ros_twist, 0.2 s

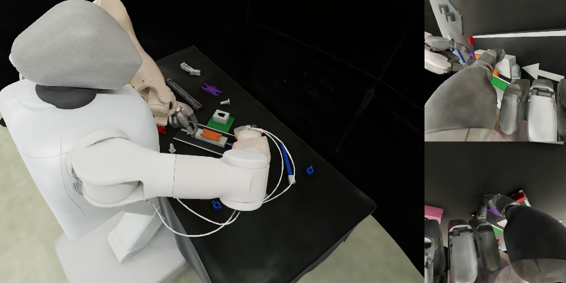R 481 -107 16, 9 9 -99, -75 -65 -13, 1, tips -38 -92 192, -37 -97 190, -22 -78 97, -3 -80 91, 16 -85 80. L 370 53 31, -4 -66 -75, 57 61 -55, 26, tips -43 79 195, -42 114 195, -25 78 97, -3 80 93, 15 86 83. Camera -18 -594 950, 36 49 -79, 80 -61 -1

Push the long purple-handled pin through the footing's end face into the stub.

right_twist: {linear: {x: -0.011, y: 0.015, z: 0.003}, angular: {x: 0.00, y: 0.00, z: 0.00}}
right_gripper: {position: 0.003}
right_thumb: {thumb_x: 0.000, thumb_y: 0.000, thumb_z: 0.000}
right_index: {index_x: 0.000, index_y: 0.000, index_z: 0.000}
right_middle: {middle_x: 0.000, middle_y: 0.000, middle_z: 0.000}
right_ring: {ring_x: 0.000, ring_y: 0.000, ring_z: 0.000}
right_little: {little_x: 0.000, little_y: 0.000, little_z: 0.000}
left_twist: {linear: {x: 0.000, y: 0.000, z: 0.000}, angular: {x: 0.00, y: 0.00, z: 0.00}}
left_gripper: {position: 0.028}
left_thumb: {thumb_x: 0.000, thumb_y: 0.000, thumb_z: 0.000}
left_index: {index_x: 0.000, index_y: 0.000, index_z: 0.000}
left_middle: {middle_x: 0.000, middle_y: 0.000, middle_z: 0.000}
left_ring: {ring_x: 0.000, ring_y: 0.000, ring_z: 0.000}
left_little: {little_x: 0.000, little_y: 0.000, little_z: 0.000}
